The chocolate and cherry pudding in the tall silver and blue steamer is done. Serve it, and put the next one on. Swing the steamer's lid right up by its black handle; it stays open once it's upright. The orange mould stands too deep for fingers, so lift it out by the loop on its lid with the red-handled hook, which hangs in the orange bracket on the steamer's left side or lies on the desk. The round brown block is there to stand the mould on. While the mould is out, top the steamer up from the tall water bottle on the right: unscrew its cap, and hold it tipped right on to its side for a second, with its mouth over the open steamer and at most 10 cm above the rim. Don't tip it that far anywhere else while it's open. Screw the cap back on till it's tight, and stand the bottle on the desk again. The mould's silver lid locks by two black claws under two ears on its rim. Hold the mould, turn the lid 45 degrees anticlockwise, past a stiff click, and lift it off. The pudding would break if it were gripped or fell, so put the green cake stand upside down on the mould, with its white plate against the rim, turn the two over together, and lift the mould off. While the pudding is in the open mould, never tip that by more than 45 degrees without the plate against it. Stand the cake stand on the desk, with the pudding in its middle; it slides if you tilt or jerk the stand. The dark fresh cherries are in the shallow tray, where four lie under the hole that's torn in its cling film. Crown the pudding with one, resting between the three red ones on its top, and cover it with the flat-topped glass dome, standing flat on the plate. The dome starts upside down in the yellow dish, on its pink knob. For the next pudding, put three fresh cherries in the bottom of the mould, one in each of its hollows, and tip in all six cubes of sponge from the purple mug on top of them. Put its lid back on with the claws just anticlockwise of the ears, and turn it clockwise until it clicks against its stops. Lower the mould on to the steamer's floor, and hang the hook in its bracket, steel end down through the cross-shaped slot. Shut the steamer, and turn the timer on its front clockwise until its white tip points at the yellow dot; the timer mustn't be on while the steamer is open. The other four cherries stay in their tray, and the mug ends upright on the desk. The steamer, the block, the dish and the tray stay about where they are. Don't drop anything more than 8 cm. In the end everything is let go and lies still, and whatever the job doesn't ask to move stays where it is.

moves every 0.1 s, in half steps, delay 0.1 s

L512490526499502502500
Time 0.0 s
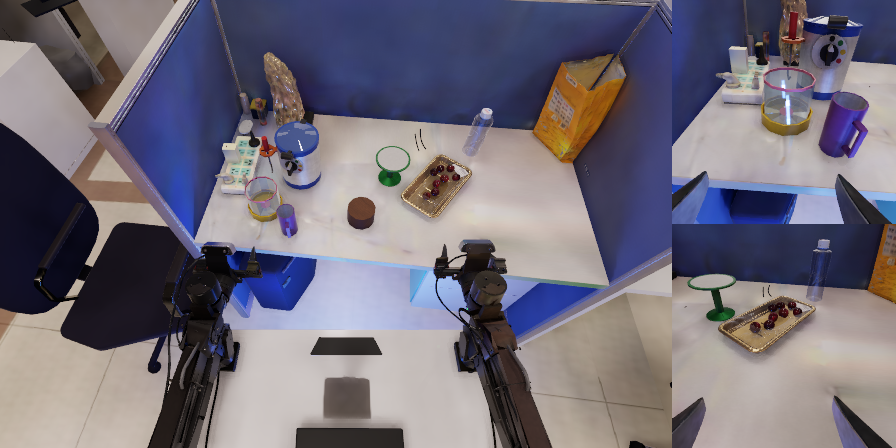C558 R578699357505526597600495496088 L432702357509524597600495491087

L526480550497504501500
L541448584504506501490
L548428605508506501490
L552428613509508499488
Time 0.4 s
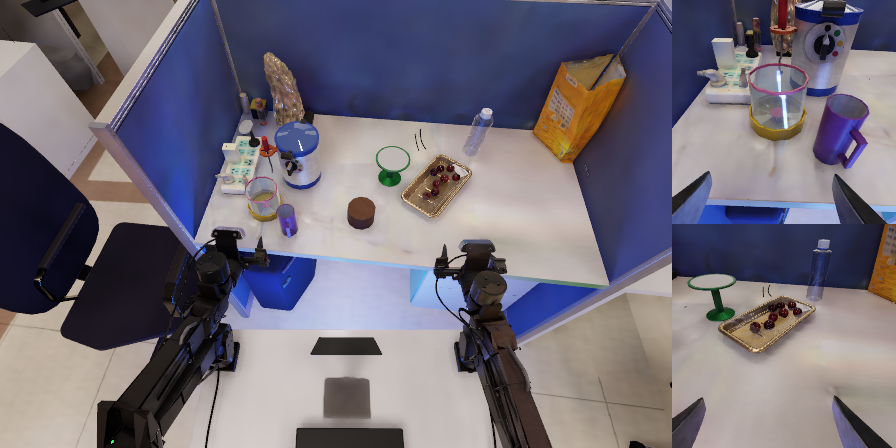C558 R578699357505526597600495496088 L438701368512532594599497488081

L553434611506508500493
L553442609504510501490
L554446608501510503493
L556450606499510504490
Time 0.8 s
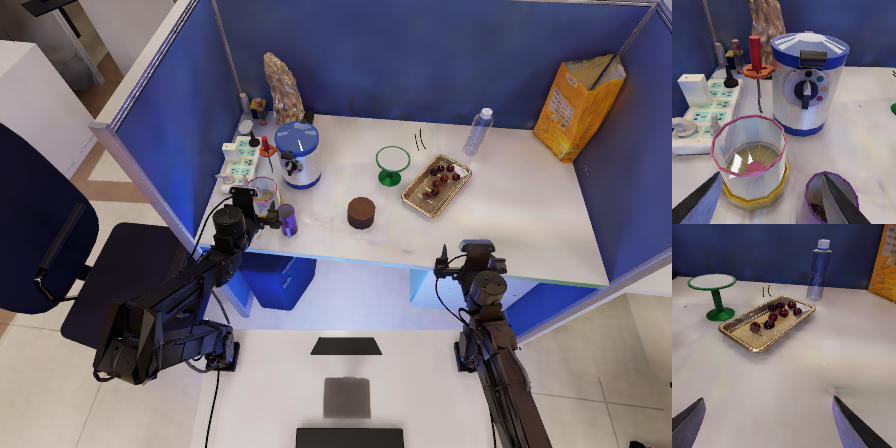C558 R578699357505526597600495496088 L447690390516532593599498483068

L560454603496512505493
L545468579495510502493
L535478556497508503500
L520490527497506501500
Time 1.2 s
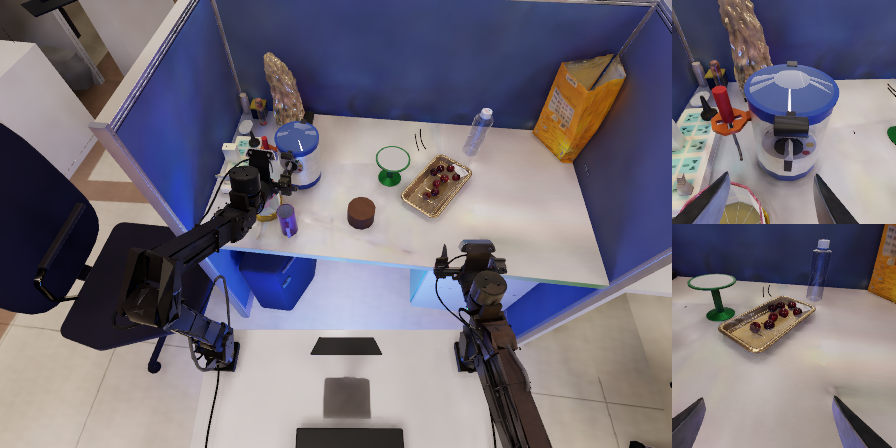C558 R578699357505526597600495496088 L456683409520534592598499479057

L511494506
L505494498
L504494500
L504492500
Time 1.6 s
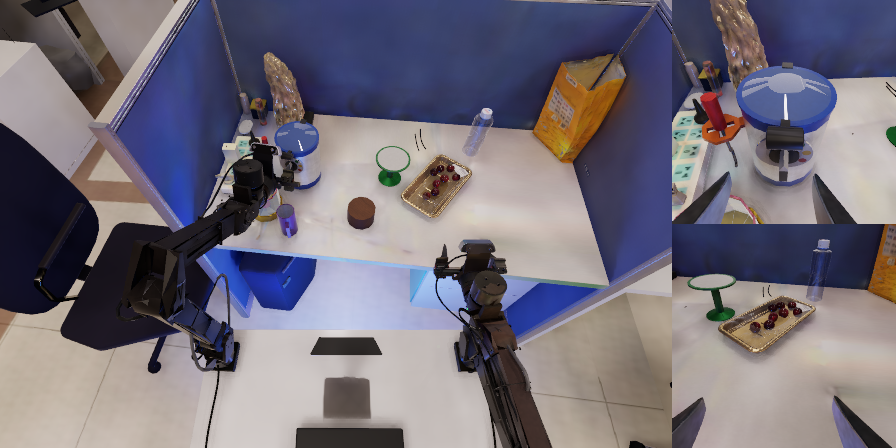C558 R578699357505526597600495496088 L458683411522535591597499477057

L504492501
L504492501
L502494501
hold
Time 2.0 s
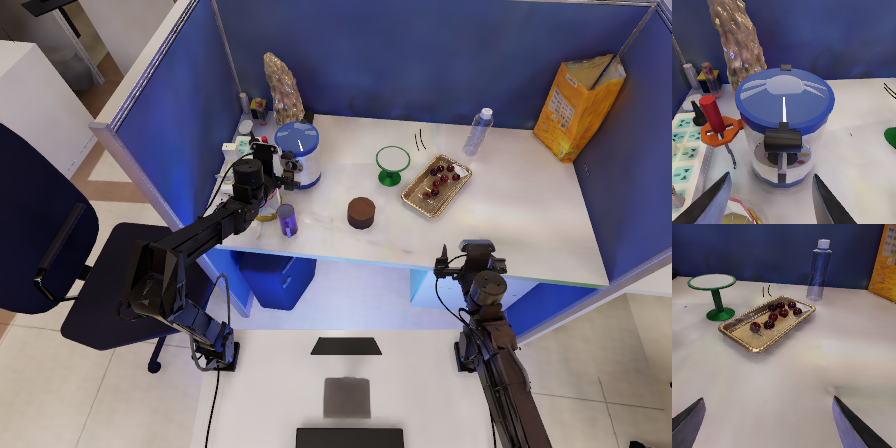C558 R578699357505526597600495496088 L458682411522535591597499477057

hold
L510500519
L520502537
L523514547
L516518549
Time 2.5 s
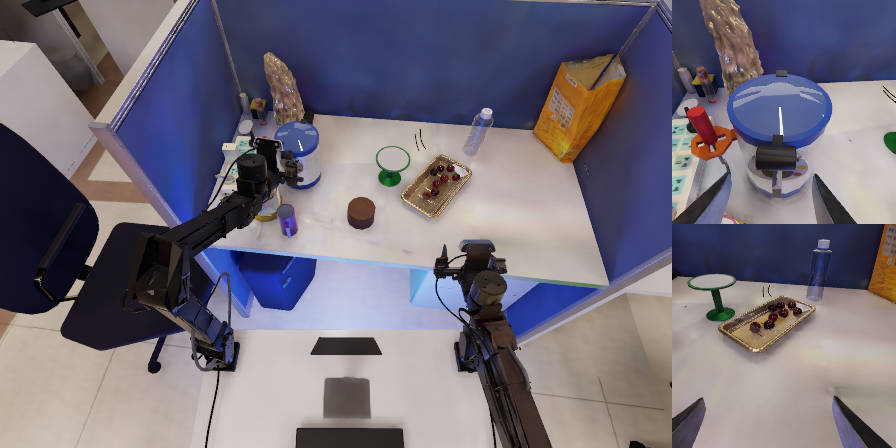C558 R578699357505526597600495496088 L461682415523535591597499475057

L508512537
L502506524
L500500513502496501463
L498500506502496501463
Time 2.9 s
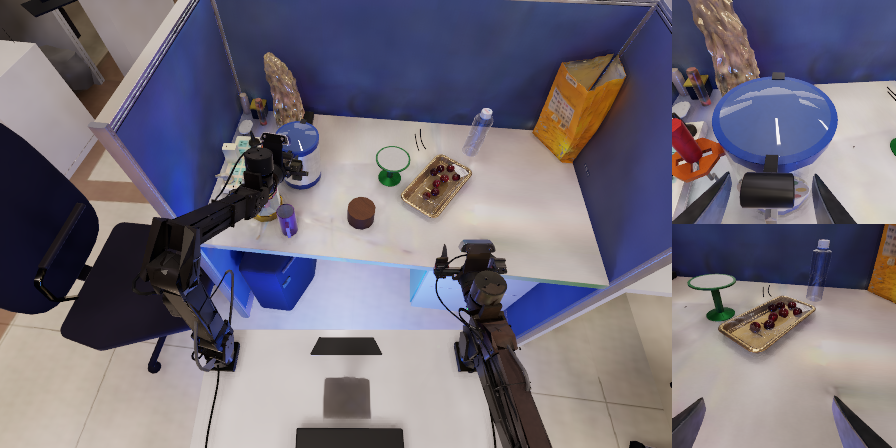C558 R578699357505526597600495496088 L463684421523535591597499475049

L497500503502496501478
L499502502500498500489
L499502502500498500489
L499502502500498500489
L500476506504498500490
L501452509507498498490
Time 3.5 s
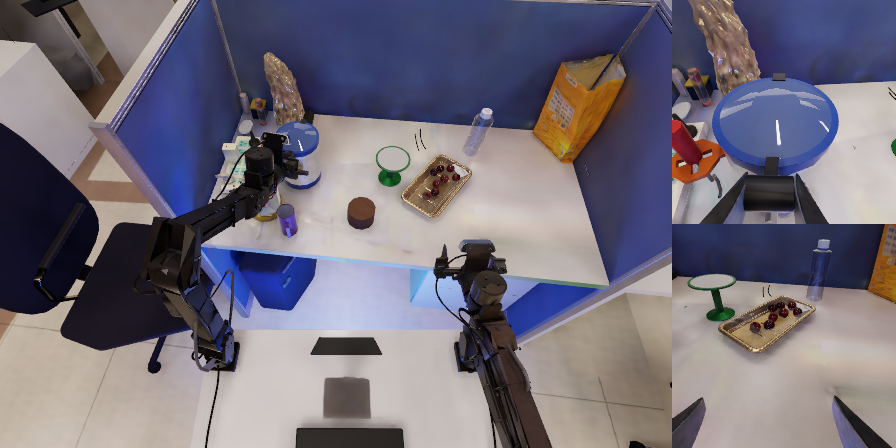C558 R578699357505526597600495496088 L463684421523535591597499476032

L503418520514498497490
L506386530522498493490
L510368548526500493490
L512378560524500494490
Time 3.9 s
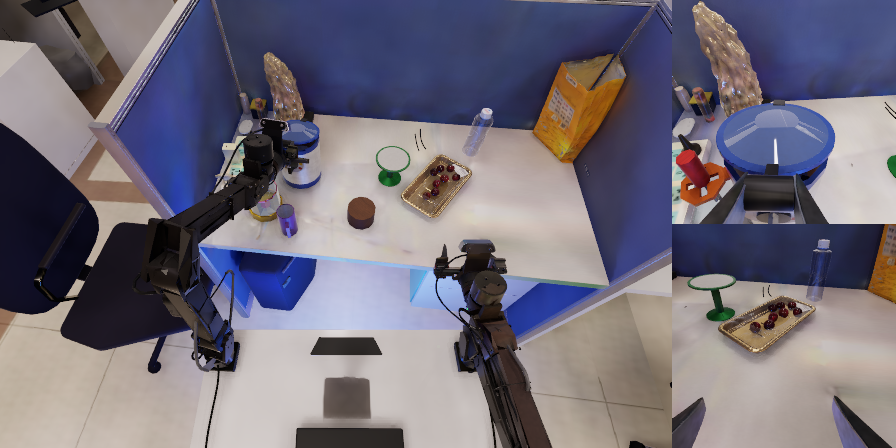C558 R578699357505526597600495496088 L464671426523529593597499476032

L516406577518500496490
L518428588514498497490
L519444597514498497490
L520458601514500497490
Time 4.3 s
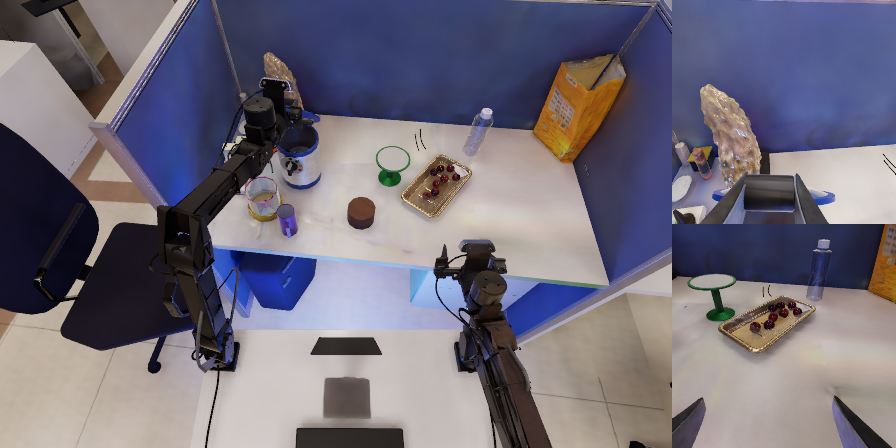C558 R578699357505526597600495496088 L468651442524514596597499476032

L519476597514500497490
L518488590511500498490
L512498577510498497490
L509504563507498498490
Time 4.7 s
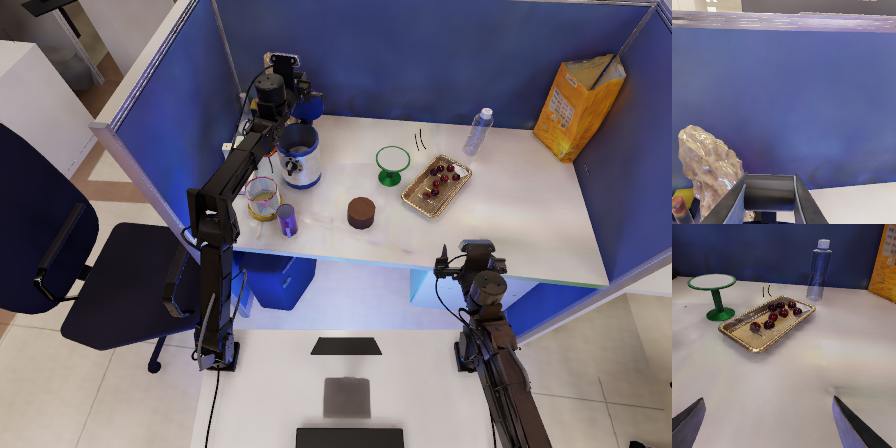C558 R578699357505526597600495496088 L473647461524504597597499476032

L502502535504500500521
L496500511500500500521
L494496500500500500514
L496500500
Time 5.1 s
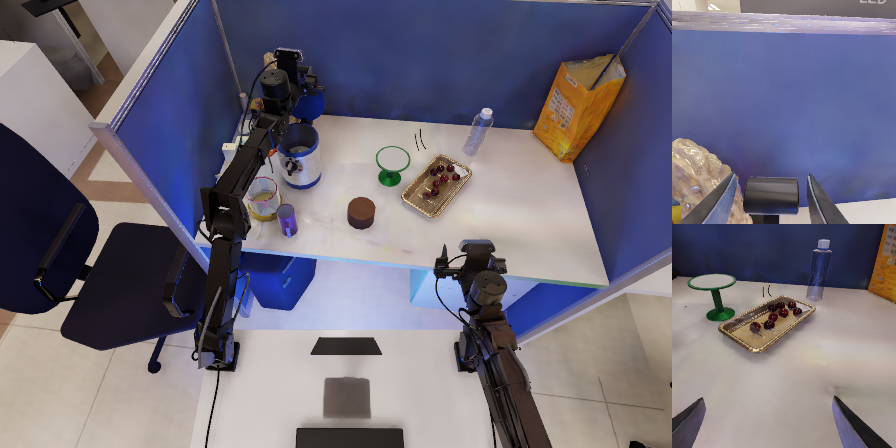C558 R578699357505526597600495496088 L474647468524501597597499476050

L496502500
L496500499
hold
L498496499
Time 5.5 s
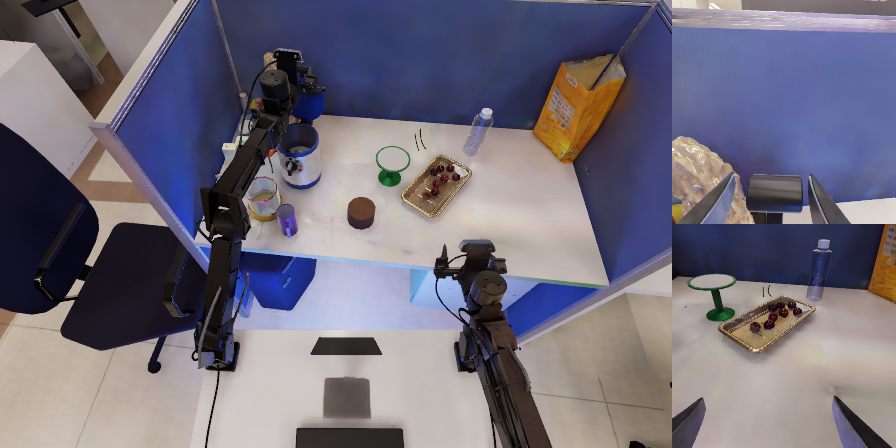C558 R578699357505526597600495496088 L474649468523502597597499477051

L499492497
L499492497
L501492498
L501496498
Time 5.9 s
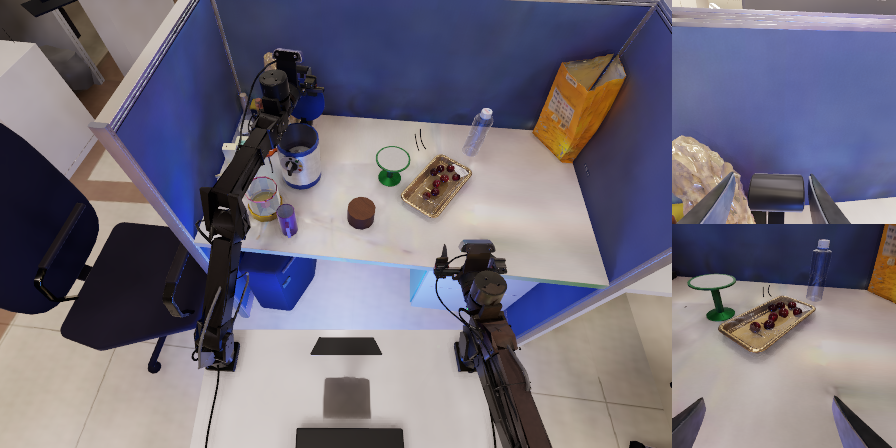C558 R578699357505526597600495496088 L474648468523502597597499477051

hold
hold
hold
hold
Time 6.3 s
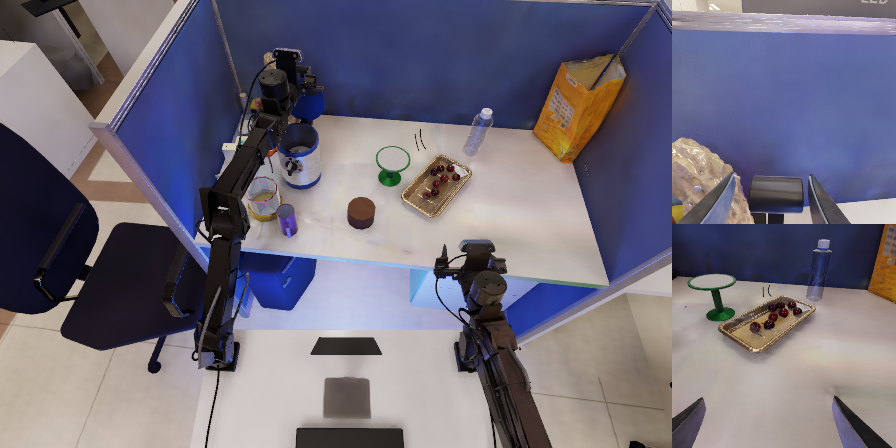C558 R578699357505526597600495496088 L474648468524502597597499477051

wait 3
L491500462
L482500423
L454510410497506501492
L431532417494512504492
L418568427487514506492
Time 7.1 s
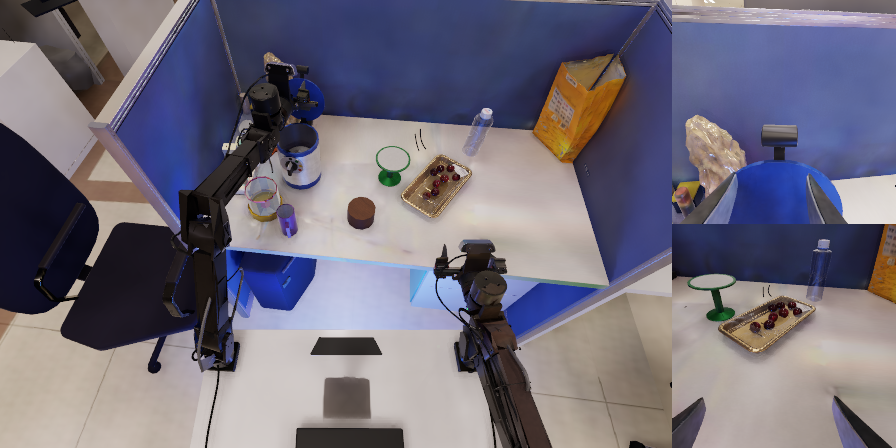C558 R578699357505526597600495496088 L468651453527505596596499473046

L420582430485514507495
L436586431487516506494
L441588435489516507500
L441596440489514507500
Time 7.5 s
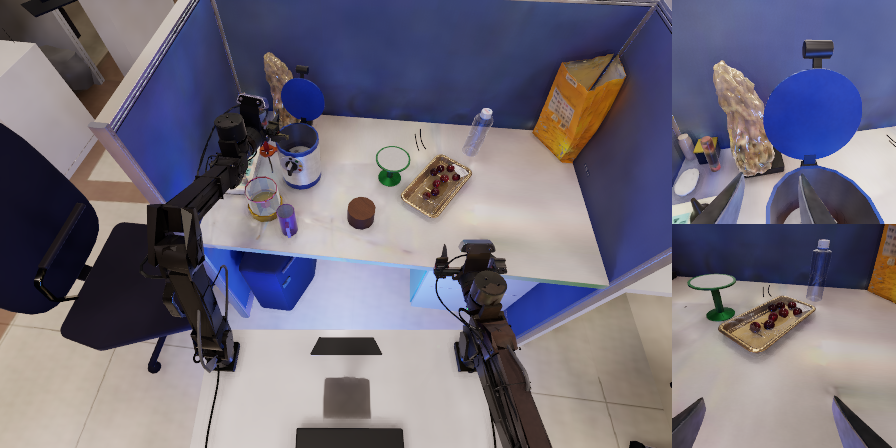C558 R578699357505526597600495496088 L452667439534516593594499466038

L441600442489514507500
L457578456492512504500
L469556467495510502500
L489524483499508502500
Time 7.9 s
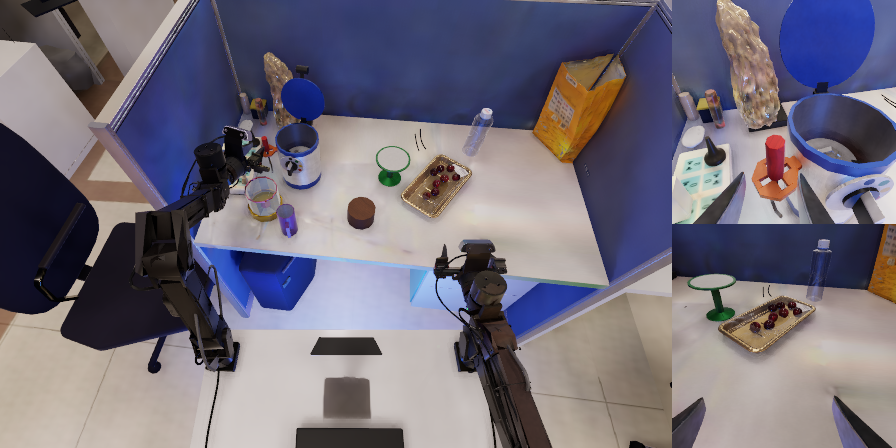C558 R578699357505526597600495496088 L441684428540524589591498459037

L498508495
hold
L502504501
L502504501
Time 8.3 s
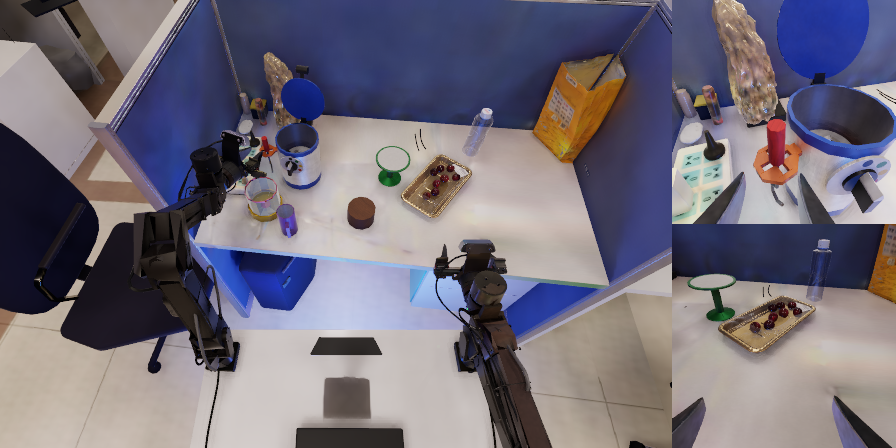C558 R578699357505526597600495496088 L440685426542524588590499457037

L502504501
L502504501
L502504501
L500504500
L500504500
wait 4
L507504509501480498500
L513508516503462499500
L516508521503452497500
L506506524506450496500
L499508536503458497500
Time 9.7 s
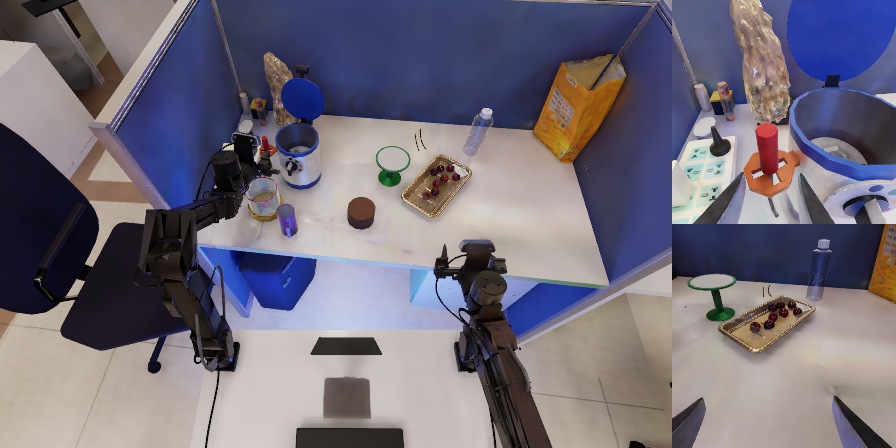C558 R578699357505526597600495496088 L444687429523523594597500476037

L497510548503468497500
L494504540503480497500
L494500528503490499500
L494492515503496499469
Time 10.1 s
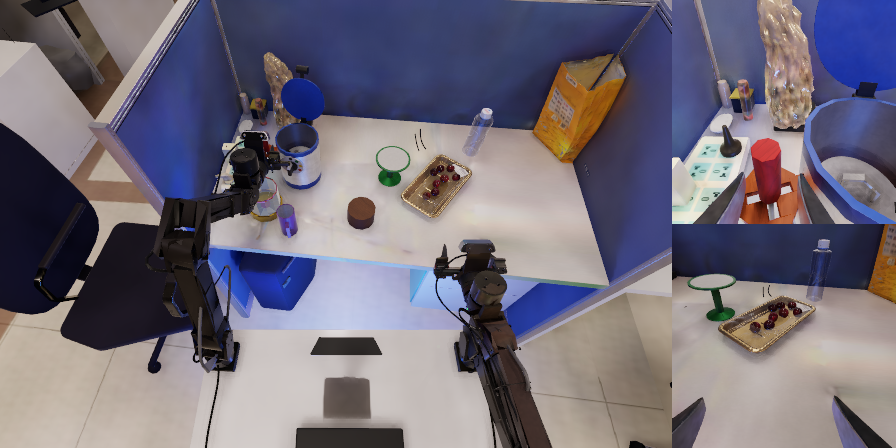C558 R578699357505526597600495496088 L445690436508522597600500492037

L495494507503496499469
L495496502501496498484
L495496502501496498491
L496496500500498500491
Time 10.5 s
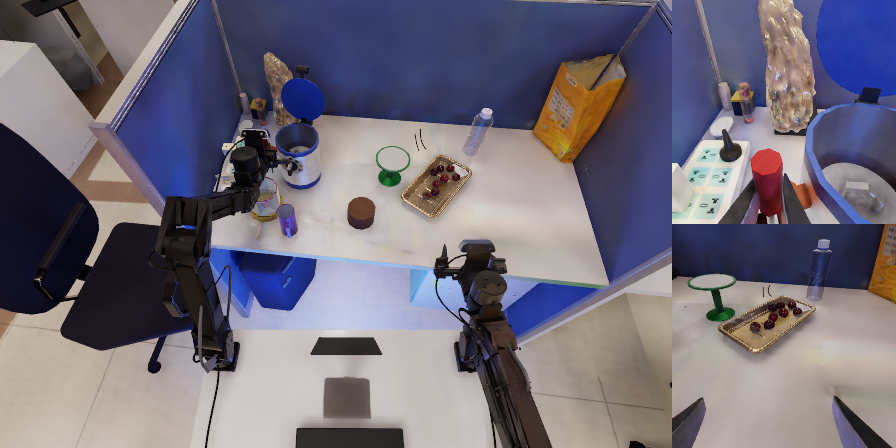C558 R578699357505526597600495496088 L445690437507522597600500492016

L497496501500498500491
L497498501
hold
hold
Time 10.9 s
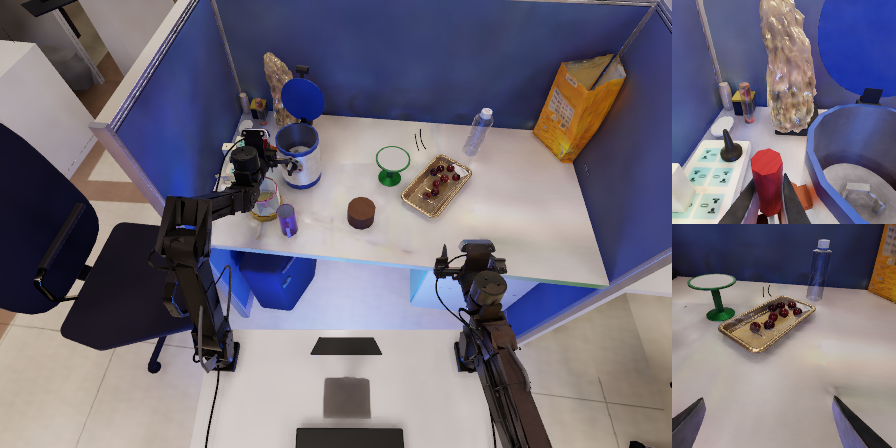C558 R578699357505526597600495496088 L445690437507522597600500493016

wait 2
L500484500502496501490
L499470502502494501490
L500452500
L498440499
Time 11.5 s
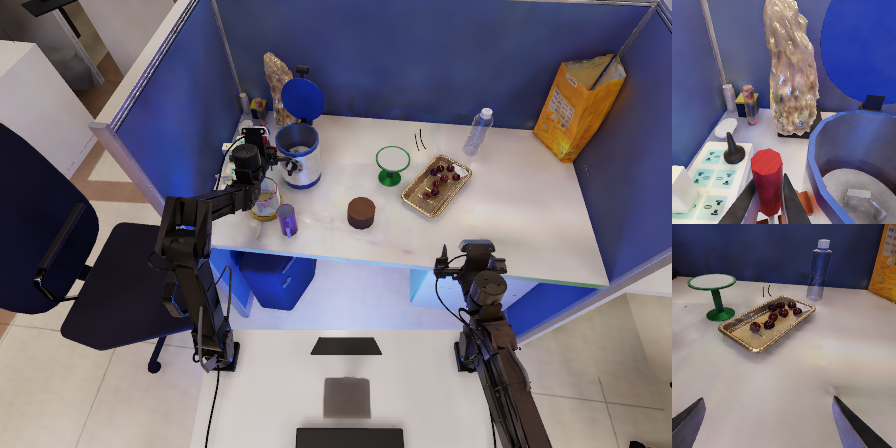C558 R578699357505526597600495496088 L445687438504522598600500496016

L499444497
L501452498
L501462496
L500466496
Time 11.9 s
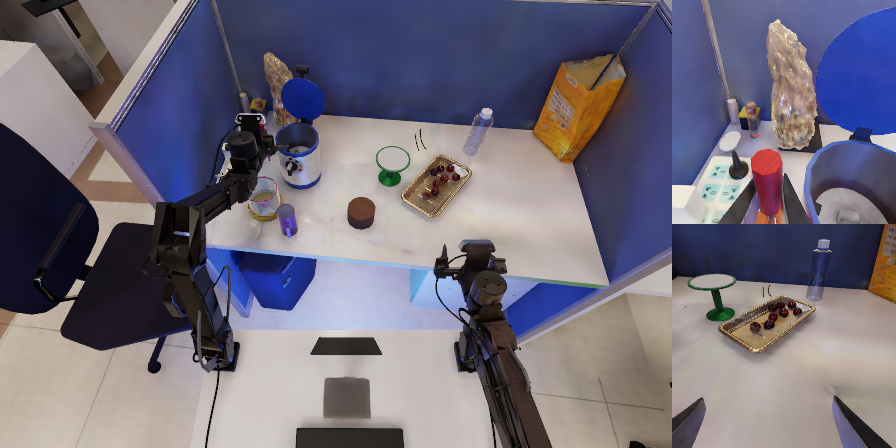C558 R578699357505526597600495496088 L445676438504521598600500496016

L503472497500506500490
L507476498500512500490
L504474500502510501490
L503472499504506501490
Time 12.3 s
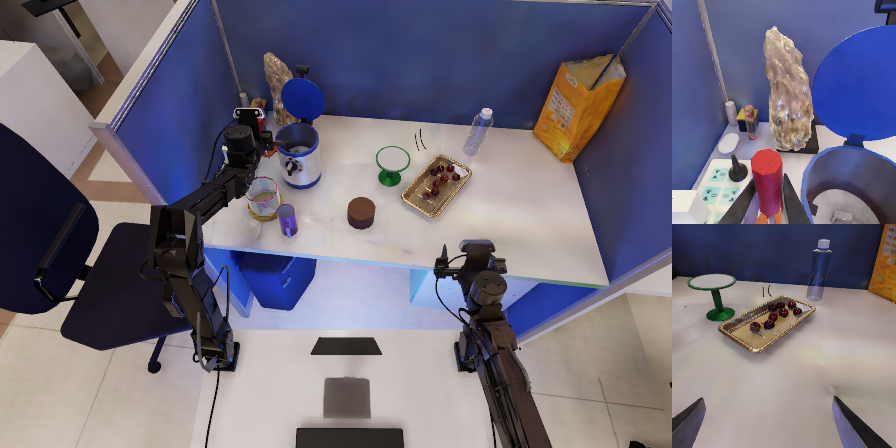C558 R578699357505526597600495496088 L445673438507522597600500493016

L503466499
L501460498
L501446498
L501436498
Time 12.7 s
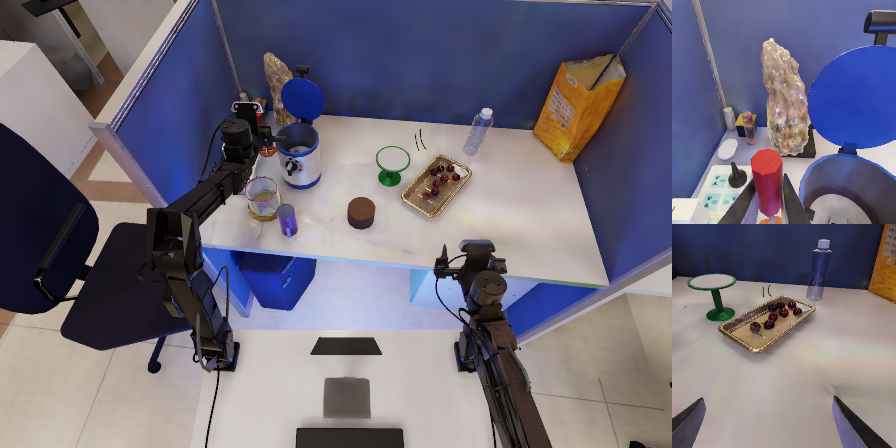C558 R578699357505526597600495496088 L445668438508522597600500492016

L501436498
L501444496
L502448494
L502448494
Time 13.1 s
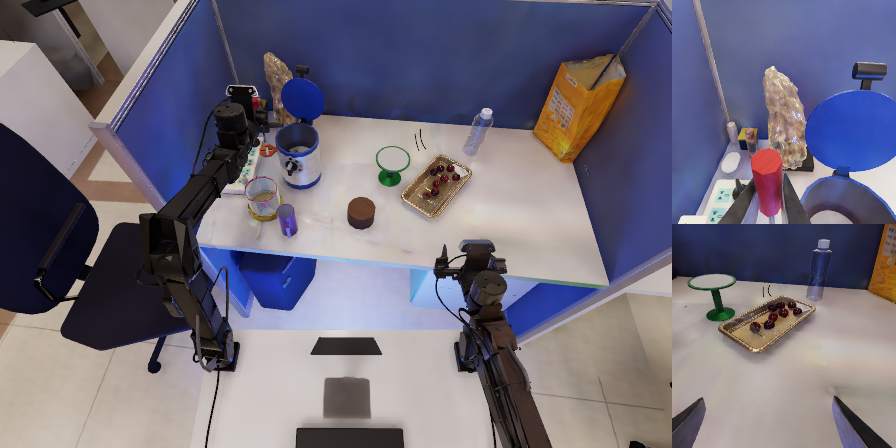C558 R578699357505526597600495496088 L445656439508520598600500492016

L522466504499516502490
L543488512499530502490
L571504522497550501490
L586510528497560503490
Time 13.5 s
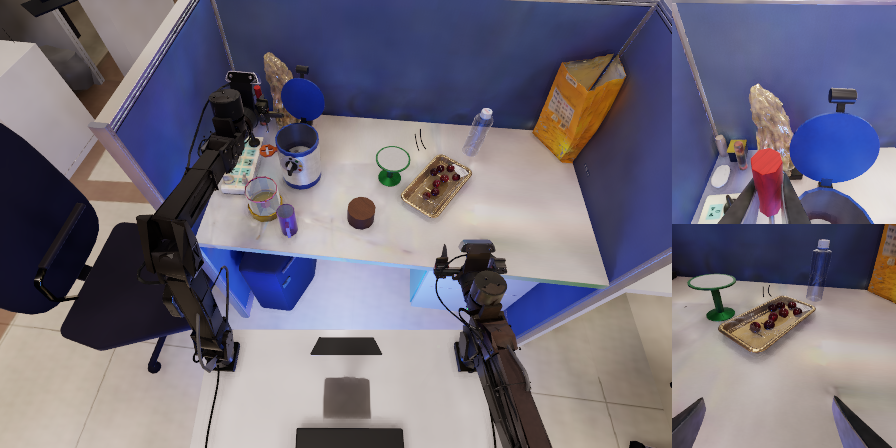C558 R578699357505526597600495496088 L450649440520520596598500480016

L595506527499566502490
L595504525499568502490
L575506517499556502490
L555508508499542504490
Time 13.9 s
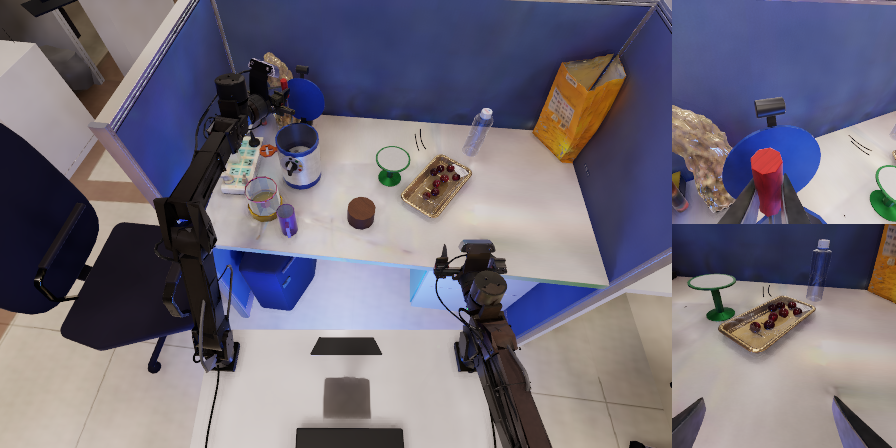C558 R578699357505526597600495496088 L468650448559520578580499440016

L527530502499522502490
L511554498499510502490
L503572499
L501568498
